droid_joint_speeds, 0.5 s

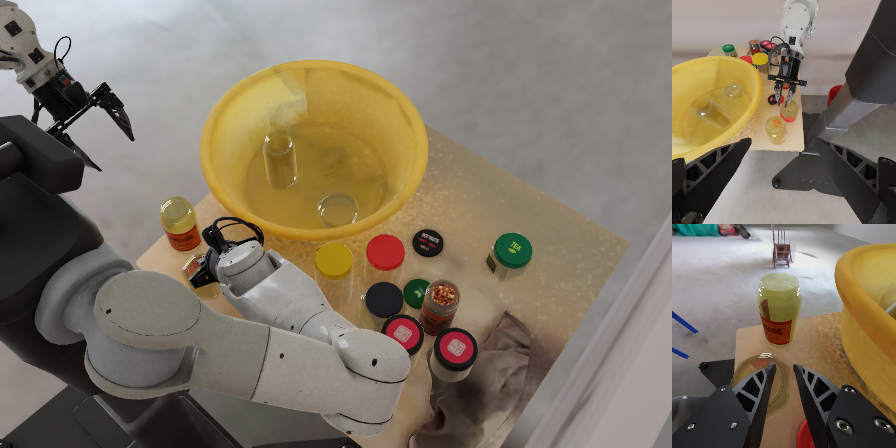R joints -31 -34 -18 -122 48 20 -2, 254 11 86, 16 69 -70, 97 -23 0, 25. L joints 81 36 -55 -127 -62 -14 -49, 245 217 277, 2 -67 -74, -100 -3 0, 81. Camera -98 -571 1248, 41 32 -85, 62 -79 0

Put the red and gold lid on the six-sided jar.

[0.13, 0.19, 0.07, -0.26, 0.10, 0.15, 0.05, 0.62, 0.00, 0.00, 0.00, 0.00, 0.00, 0.00, 0.00, 0.00]
